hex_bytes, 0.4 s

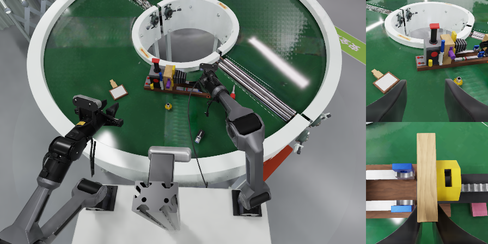R 117 845 636, 7 87 49, 99 0 -15, 12. L -247 639 408, 29 38 88, 95 -1 -31, 40. Camera 921, 1 88 47, 100 -1 0

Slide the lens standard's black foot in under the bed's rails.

8017C77F78008037FFFFF80080080080080080095E
